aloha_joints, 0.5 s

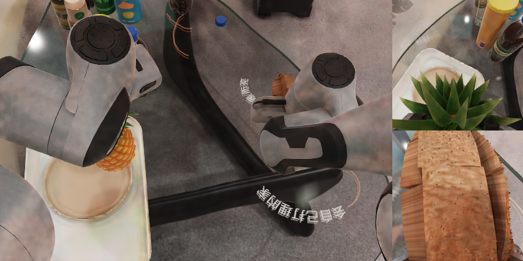R joints -14 28 7 -125 -9 164 58, 594 -309 92, 20 -1 -98, -22 -98 -3, 52. L joints -19 9 0 -118 17 136 -6, 587 75 290, 24 13 -96, 36 -93 -4, 46. Camera 160 3 1001, 45 -10 -89, -21 -98 0
[-0.333, 0.160, 0.007, -2.051, 0.289, 2.375, -0.101, 0.59, -0.239, 0.495, 0.126, -2.176, -0.164, 2.865, 1.021, 0.67]

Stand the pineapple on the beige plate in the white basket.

[-0.251, 0.145, 0.046, -2.180, 0.232, 2.534, 0.052, 0.52, -0.225, 0.687, 0.204, -1.853, -0.208, 2.713, 0.784, 0.64]
